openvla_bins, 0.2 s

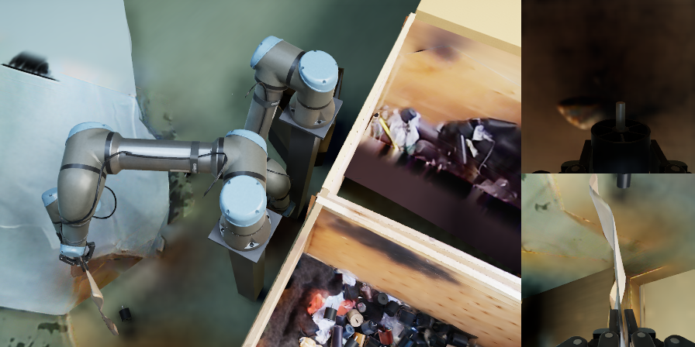R -653 350 1674, 21 88 42, 89 -34 29, 7. L -42 227 2266, 10 27 96, -52 83 -18, 48. Camera 2197, 0 -43 -90

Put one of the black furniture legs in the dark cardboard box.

128 128 128 128 128 128 0 128 127 126 128 128 128 94
